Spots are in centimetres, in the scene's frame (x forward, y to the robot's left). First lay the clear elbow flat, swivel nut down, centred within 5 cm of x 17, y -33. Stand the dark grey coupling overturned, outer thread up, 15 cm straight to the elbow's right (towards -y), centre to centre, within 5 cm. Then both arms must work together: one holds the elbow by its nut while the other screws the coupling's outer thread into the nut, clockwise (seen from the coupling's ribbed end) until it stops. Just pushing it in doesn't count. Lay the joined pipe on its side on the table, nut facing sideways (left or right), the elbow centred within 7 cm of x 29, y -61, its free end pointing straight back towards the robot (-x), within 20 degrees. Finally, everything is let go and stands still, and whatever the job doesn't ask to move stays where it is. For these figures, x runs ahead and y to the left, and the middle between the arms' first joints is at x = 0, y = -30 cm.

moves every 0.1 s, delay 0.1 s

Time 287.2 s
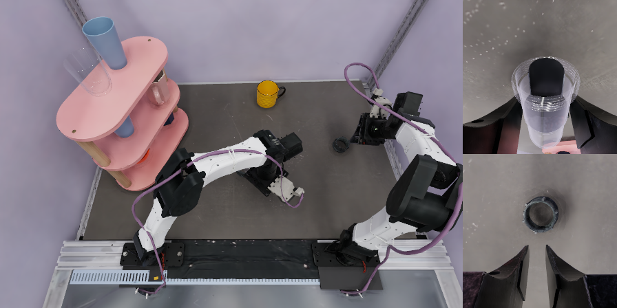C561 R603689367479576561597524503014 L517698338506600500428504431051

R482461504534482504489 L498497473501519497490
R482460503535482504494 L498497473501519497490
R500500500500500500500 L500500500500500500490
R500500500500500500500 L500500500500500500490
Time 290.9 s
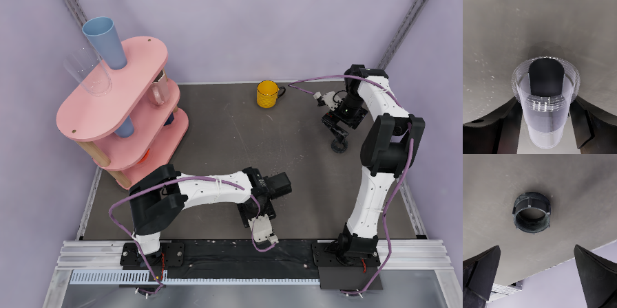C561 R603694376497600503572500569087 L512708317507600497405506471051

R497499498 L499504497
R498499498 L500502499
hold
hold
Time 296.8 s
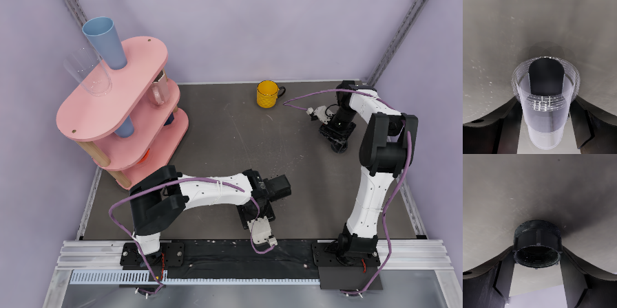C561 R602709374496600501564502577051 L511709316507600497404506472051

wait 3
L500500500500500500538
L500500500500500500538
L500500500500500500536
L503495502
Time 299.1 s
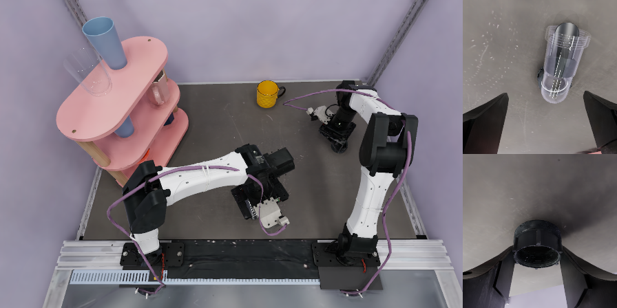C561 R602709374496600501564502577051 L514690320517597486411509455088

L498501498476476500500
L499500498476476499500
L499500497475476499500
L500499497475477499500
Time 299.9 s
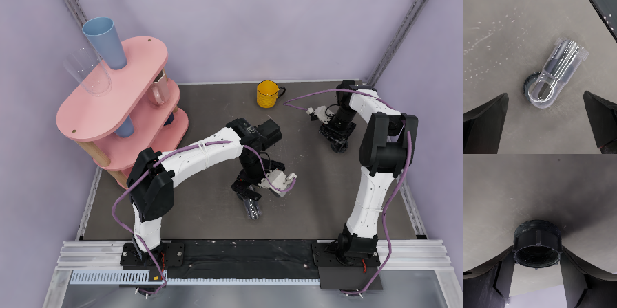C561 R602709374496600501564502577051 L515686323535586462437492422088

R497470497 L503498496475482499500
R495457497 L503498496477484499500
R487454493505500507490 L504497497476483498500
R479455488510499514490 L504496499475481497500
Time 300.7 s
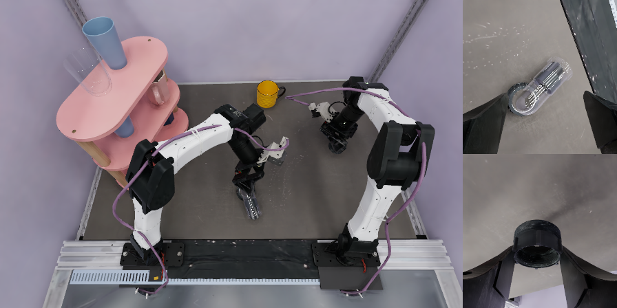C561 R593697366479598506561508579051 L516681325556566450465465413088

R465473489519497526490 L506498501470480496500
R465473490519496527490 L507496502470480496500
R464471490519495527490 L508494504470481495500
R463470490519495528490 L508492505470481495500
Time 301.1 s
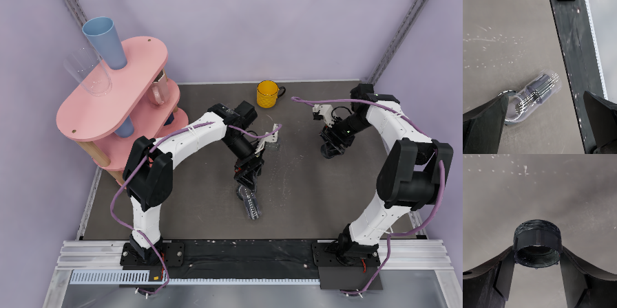C561 R583693359457589516557513581051 L517679326567553449480446418088

R463469490519495528490 L507491505470481494500
R462469489520494528490 L507489506471481493500
R462468488520493528490 L507485507472482492500
R462467488519492528490 L508478509475482491500
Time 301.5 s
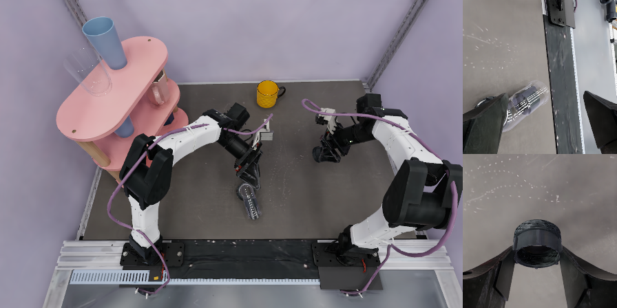C561 R573688353437574524551516585051 L518680327578540451495427432088

R462466488519491528490 L508474511476482490500
R462466487519491528490 L508475512476482490500
R462466485518491529490 L508476514476483490500
R461465483518490529490 L508476516476484491500
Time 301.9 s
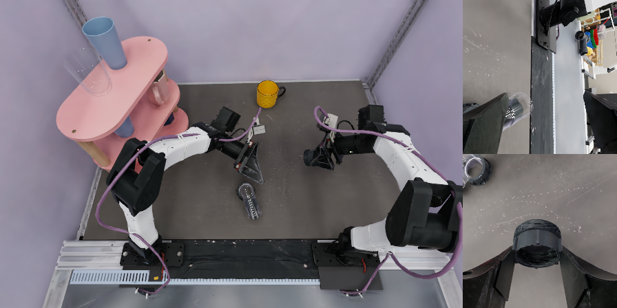C561 R563684347420554527541516590051 L520677328588526460503413451088

R460463483518489529490 L507474516477484491500
R459462481518488528490 L506472516478484491500
R457461479517487528490 L504471515478484491500
R458460479517486528490 L504471516479483491500
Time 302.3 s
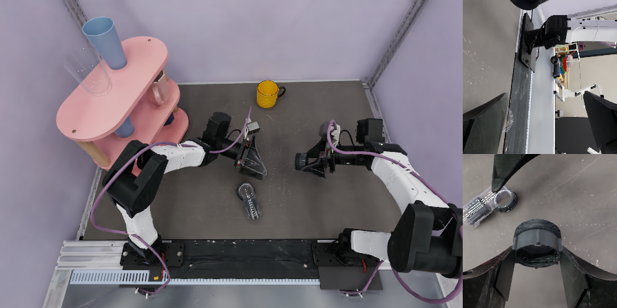C561 R552679340408530526531513594051 L522674331594513470506403476088

R456461483516487526490 L504475517479481493500
R457462489516488523490 L503481518480481494500
R462464493514490518490 L503487517483484495500
R460468493513492514490 L502492514489488496500
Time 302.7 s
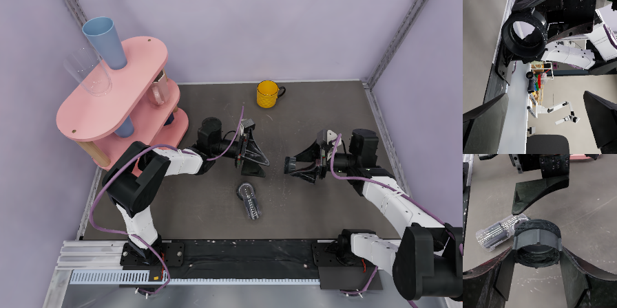C561 R542675336403510520521510597051 L523667333598504481503400496088

R461472494511494511490 L501497511494491497500
R465474498509497508490 L500503509496493499500
R475477506508502506490 L499506507497494500500
R484482511506505504490 L499507507498495500500
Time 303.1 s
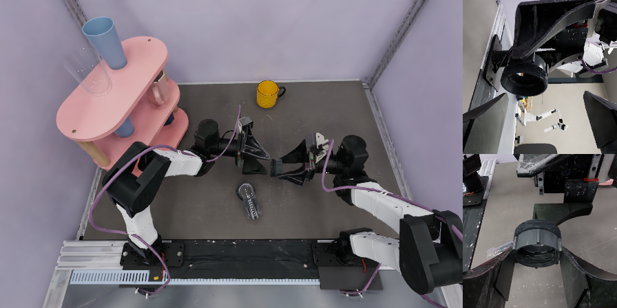C561 R530672332400500509509507599051 L523664334599500485500400502088

R488486511505505503490 L499507506499496500500
R489489511504505502490 L499505505500497500500
R490489510504504502490 L499503504
R490488511504504502490 L499501502
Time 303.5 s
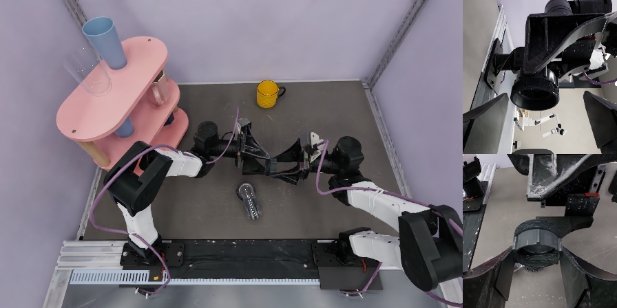C561 R527671333400499510510506599051 L523665336599500489501400504088

R490487511505504502490
R492486511505504502490
R495484511506504502490
R497484511506504502490
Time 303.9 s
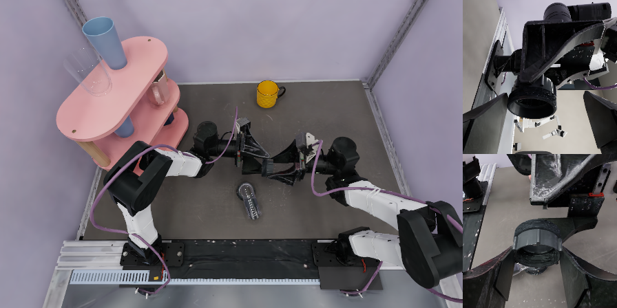C561 R524672333401500510510507599051 L523665336599500490500400504088

R498484511506504502490
R498485510506503502490
R498485510506503502490
R498486508505503502490
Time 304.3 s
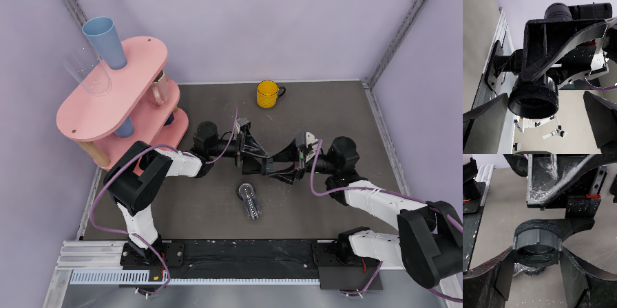C561 R524671334401499512511506599051 L523665336599500490500400504088

R498490505504502502490
R499494502
R500496501
R500498500
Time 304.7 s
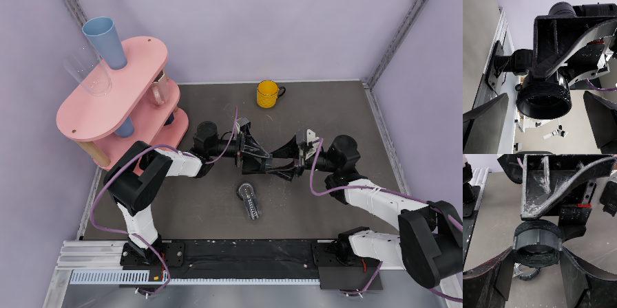C561 R524668336401497513513503599051 L523665336599500490500400503088

hold
hold
hold
hold
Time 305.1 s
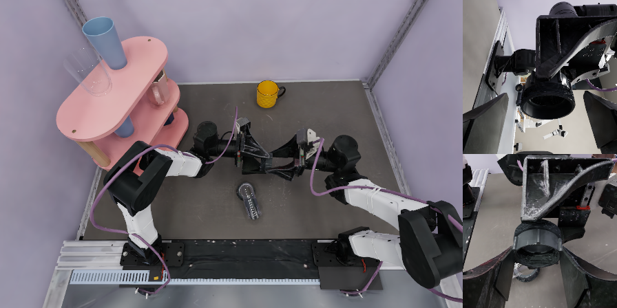C561 R523668336401497514513502599051 L523665336599500490500400503088

L500500500500500500460
L500500500500500500460
L500500500500500500460
L500500500499500500460
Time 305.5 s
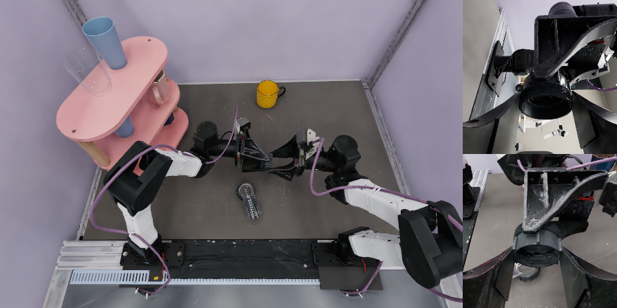C561 R523668336401497514513503599051 L523665336599500490500400503057

L500500500499500500460
L500500500499500500460
hold
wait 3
R500500500500500500538
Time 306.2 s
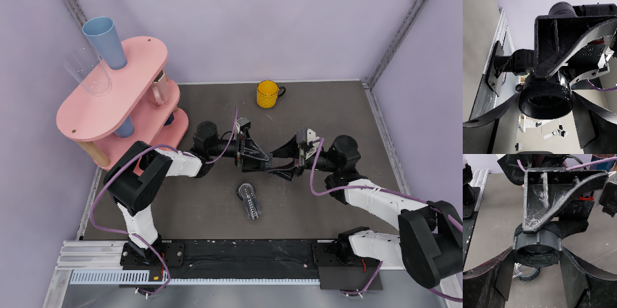C561 R523668336401497514513503599051 L523665336599500490500400503057

R500500500500500500538
R500500500500500500536
R500501500500500500505
hold
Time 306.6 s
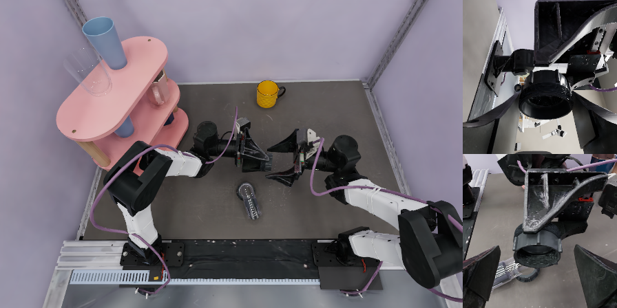C561 R523668336401497514513502599087 L523665336599500490500400504057

hold
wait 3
R515502498 L499503499500499503490
R530502498 L497506497499497507490
R543501496 L496509496498496510490
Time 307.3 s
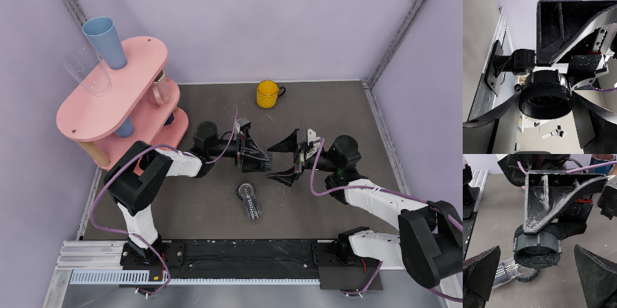C561 R525667336401496514514502599087 L523666336599501490501400505057

R537502493 L496505495499496509490
R534502494499502500500 L500503494500495510490
R534502498498506500500 L505506491499494513490
R537503504498511500500 L507509491498494515490
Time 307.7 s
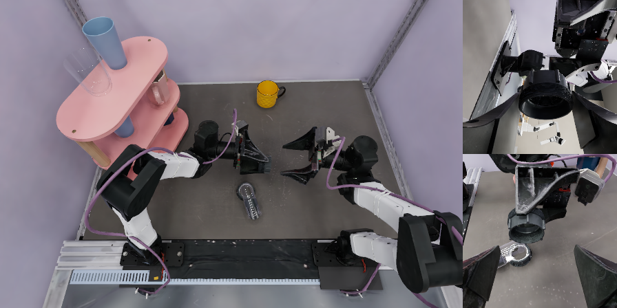C561 R536667338402496519519501598087 L523669336599510495510401508057

R539501509498514500500 L510510488497494517490
R538502512497515500500 L511511488497494518490
R537504512497515500500 L511508491498494516490
R538505514496516501500 L512504493499493516490
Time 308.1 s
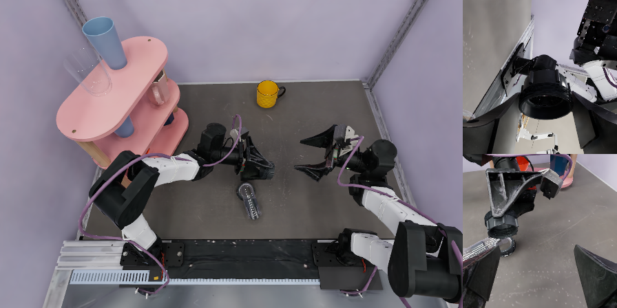C561 R549665342406496535535499594087 L525674333596526500526405515057

R539505515495517501500 L511503493499493516490
R537505514495516501500 L511501493500493515490
R539505516496517501500 L511500493500494516490
R540504518496518502500 L511500493499493516490
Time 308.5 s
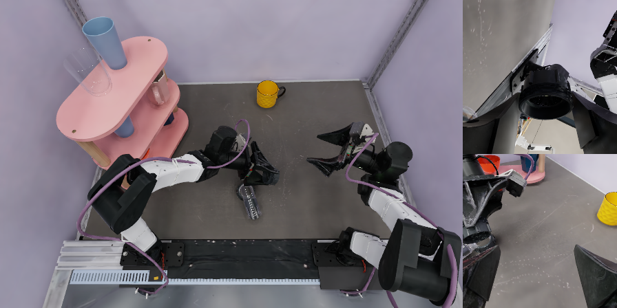C561 R560665347414496550550499586087 L529679331591542504540411522057

R540503519497518502500 L510499494499494515490
R529502516497514501500 L510502492498492517490
R517499511499508501500 L511505490496491520490
R508497506500504500500 L513508489495489523490
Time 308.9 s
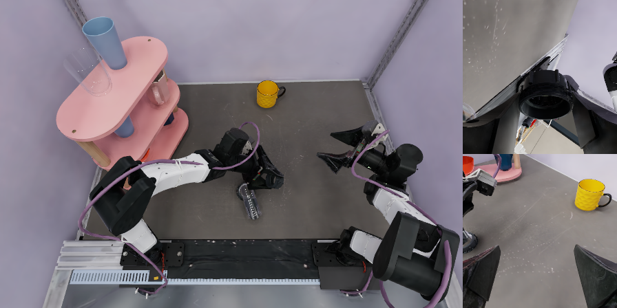C561 R569667351422497562562502578087 L532682329582556508553419526057

R506498505499503500500 L514511489494489524490
R506499504499503500500 L511518489493488526490
R506499504499503500500 L508523489492487528490
R505500503 L506523488491487528490
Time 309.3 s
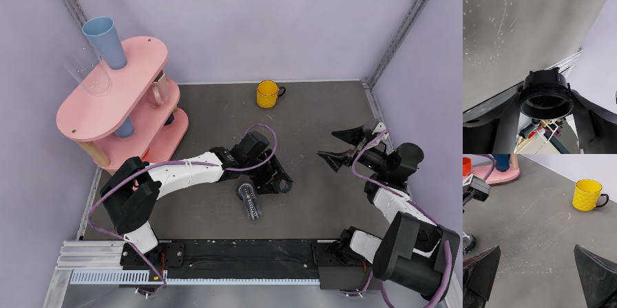C561 R570666352422497563563502578087 L539685325568572512565432534057

R504500502 L506521487492487528490
R503500501 L505520487492487528490
L503520486492487528490
L501520487492487529490
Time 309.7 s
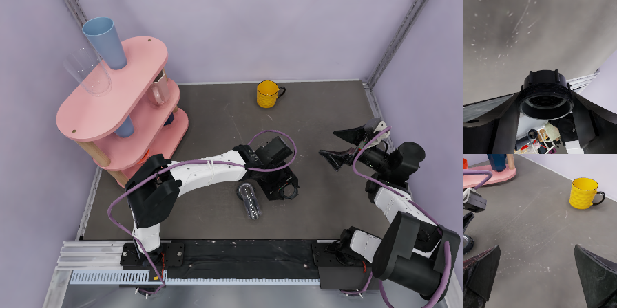C561 R571666353424497565565503576087 L544691323548587512575452545057

L499521487492487529490
L498525490492490529490
L496527491492493528490
L492524492493496525490
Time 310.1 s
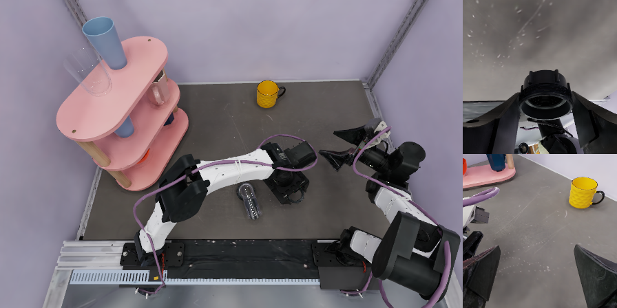C561 R571666353424497565565503576087 L551698322527596510579472555057

L487521491494498521490
L485515490495499517490
L487510490496500514490
L490507491497500512490
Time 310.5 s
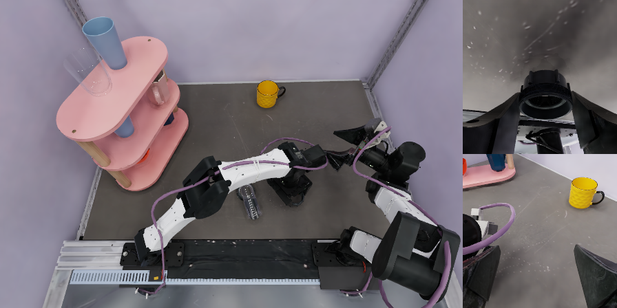C561 R571666353424497565565503576087 L552706322512599505580488558057

L492506492498500510490
L491506491498500510490
L491505492498500509490
L493505493498501509490
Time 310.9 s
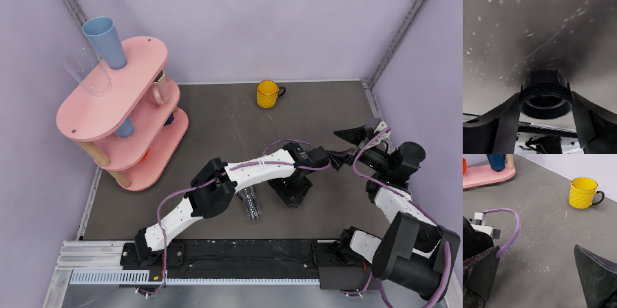C561 R571666353424497565565503576087 L552709322506600503581493559057

L492504492498501508490
L492504492499501507490
L490504491499501507490
L490504492499501506490
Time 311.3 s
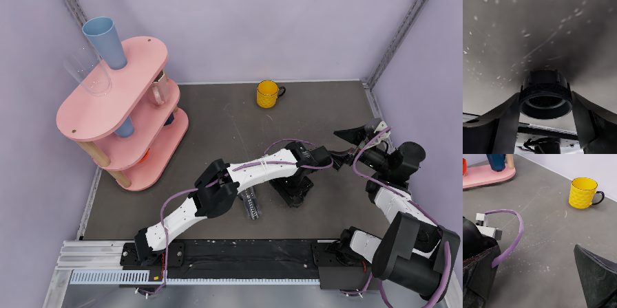C561 R571666353424497565565503576087 L553709322504600502581495559057

L490504492499501506490
L490504491499501506490
L491503492499501506490
L491503492499500506490
L492503493498500505490
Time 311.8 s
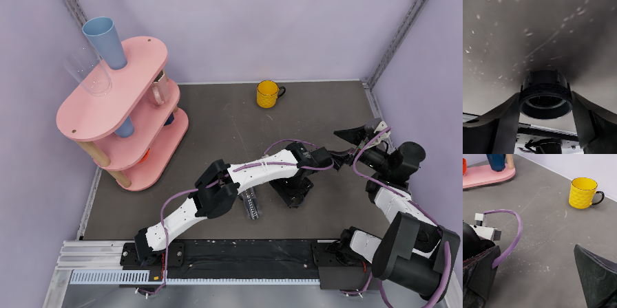C561 R571666353424497565565503576087 L552710322503600503581496558057

L494502497499500503490
L496502500
L498502501
L499501501
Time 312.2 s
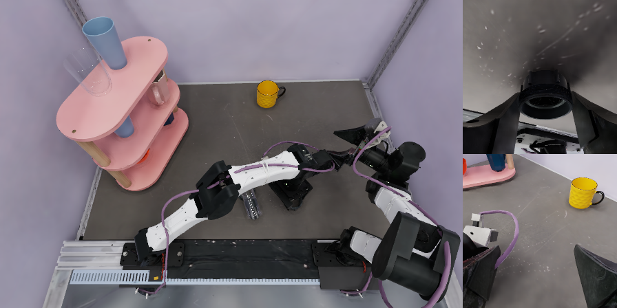C561 R571666353424497565565503576087 L551710320499600502581499558057

L499502501
L499501501
L499502501
L499501501
L499502501
L499501501
L499501501500500500533
L499500501500500500533
L499500501500500500531
L503496503
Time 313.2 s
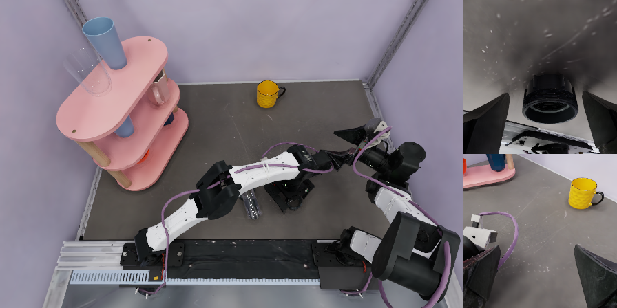C561 R571666353424497565565503576087 L549712319497600501581502558087

L506492504501500497500
L506492504501500497500
L506492503501500497500
L506492503501500497500
L506493503501500497500
L505494502
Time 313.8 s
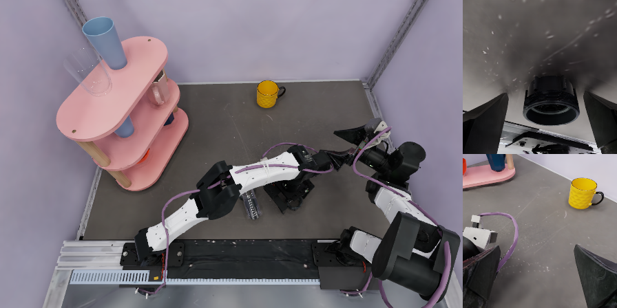C561 R571666353424497565565503576087 L549711319497600501581502558088

L503496501
L501498500
hold
hold
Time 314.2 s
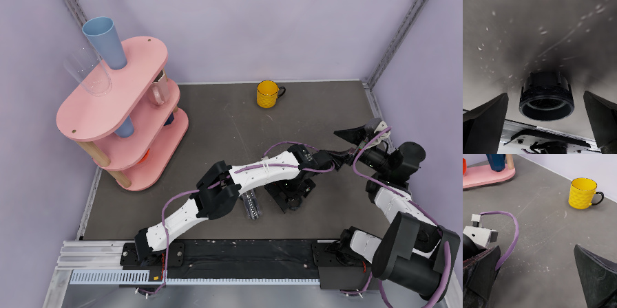C561 R571666353424497565565503576087 L550710320499600502581500558088

L500499499500500500460
L501499499500500500460
L500499500500500500460
L500499500500500500460
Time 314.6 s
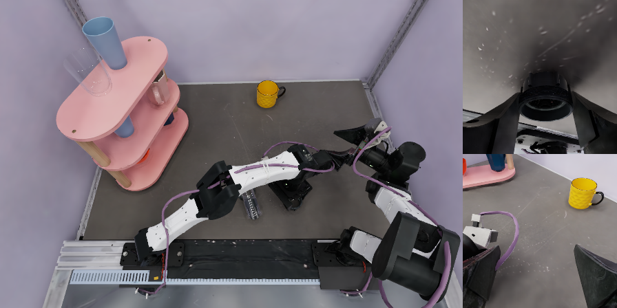C561 R571666353424497565565503576088 L550710320499600502581500558057

L500499500500500500460
L500499500500500500460
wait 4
L497485499502500495490
L494471498504500490490
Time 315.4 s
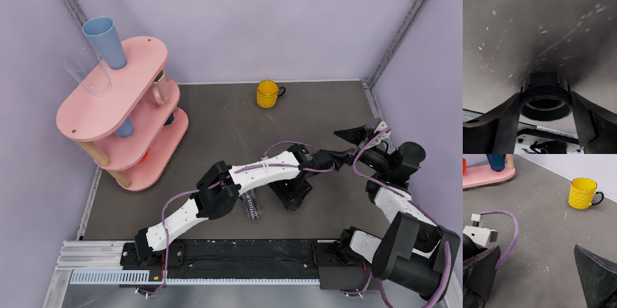C561 R571666353424497565565503576088 L550710320499600502581500558057

L494469497504500489490
L496458500507500481490
L500454504510500473490
L496461506509504470490
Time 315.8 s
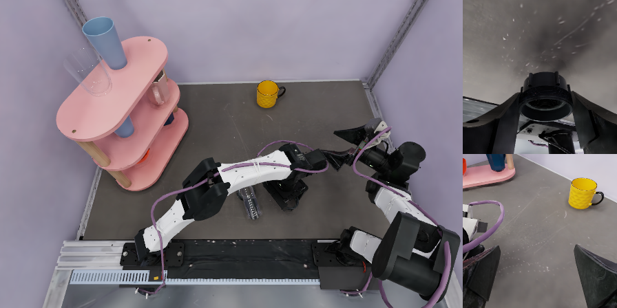C561 R571666353424497565565503576088 L545704318505600504581494558057

L501462512510507467490
L509465519510509465490
L509471520510511465490
L507472517510513466490
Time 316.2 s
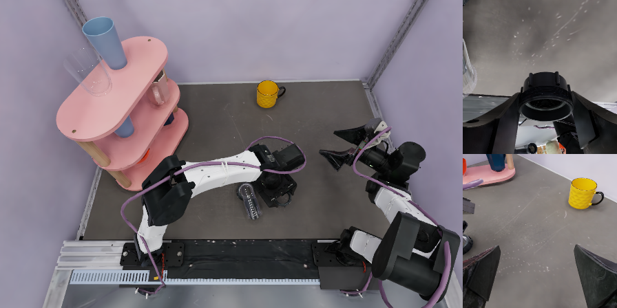C561 R571666353424497565565503576088 L539695319527596511579472554057

L506469516510514465490
L507464516511515464490
L507461515511516463490
L506461514512516463490
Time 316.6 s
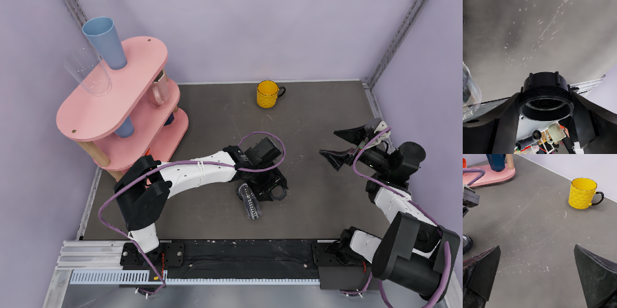C561 R571666353424497565565503576088 L535691324550586512574451545057

L504461512512517463490
R486501493500494501500 L503461511512517464490
R472502486499487501500 L503459510513517464490
R471502485499486501500 L505462506512514470490
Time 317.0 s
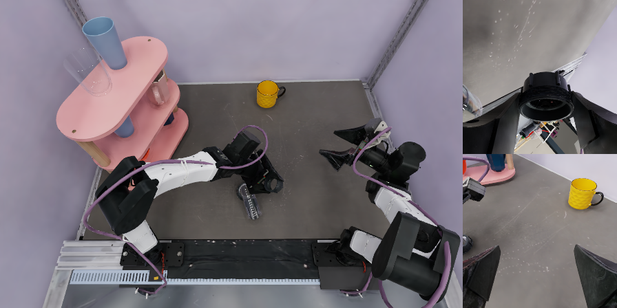C561 R571666353423497564564502577088 L532687328571570511563431536057

R463505479497483501500 L503461503512514470490
R461506475496481501500 L500460503512515469490
R465508477496483502500 L499464502511513473490
R463511475494482502500 L496463504512513472490
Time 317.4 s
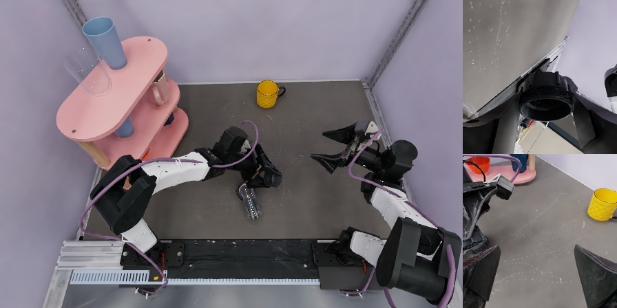C561 R561664348414496551551500586088 L530682331584553508549418527057

R462513475493481502500 L496463502513514471490
R466513477493484502500 L496468499512514474490
R464514476492482502500 L493470502512513474490
R464515476491482502500 L492472501511514473490
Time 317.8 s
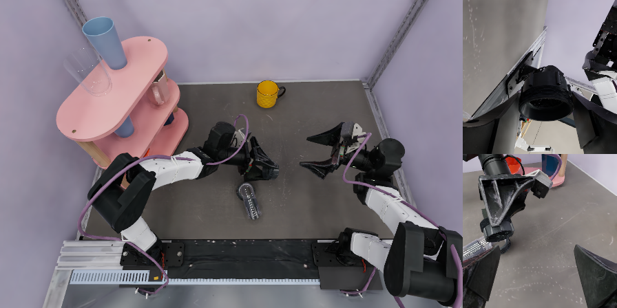C561 R551664343407496536536499593088 L528675334594535505533408518057

R468515478492484501500 L492478498509513477490
R464513481492486501500 L489477498509513476490
R465511485494489501500 L489474497510513476490
R464511488493490500500 L489474496510513477490
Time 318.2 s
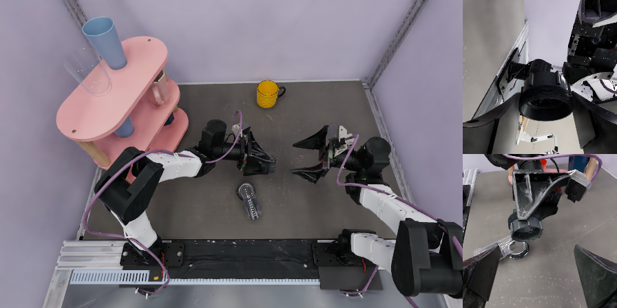C561 R541665337402496520520502598088 L526671337599517499517402512057

R468510496494495500500 L490481494509511483490
R475506503496500500500 L492485490507509488490
R478505506497503500500 L493487489506507492490
R482506507497503500500 L494492490505505494490
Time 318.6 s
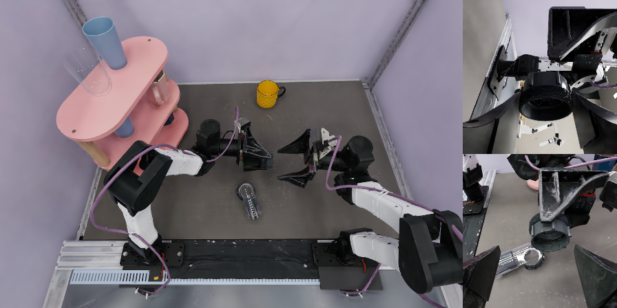C561 R531667334401496511510506599088 L525667339600504494504400507057

R485505507498503499500 L495495492504504496490
R487505507498503499500 L495497493504503497490
R488504506499503499500 L495499494503502497490
R488506505498502499500 L496499496503501498490
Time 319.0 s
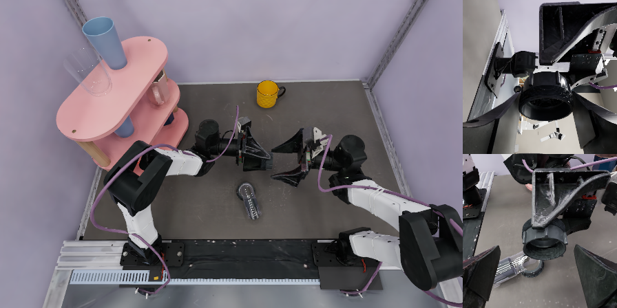C561 R526666335401496512512506599088 L524666337600501491502400505057

R488507504497502499500 L498498498502501498490
R490507504497501499500 L500498500
R493506503497501499500
R496505503 L501500502
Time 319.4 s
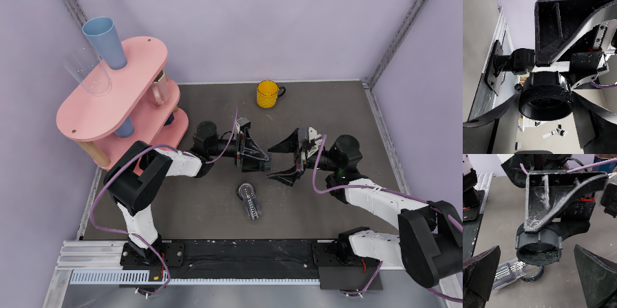C561 R524667335401496512512506599088 L523665336599500489500400503057

R497505502 L501501502
R497505501 L501501502
R497506501
R497505501
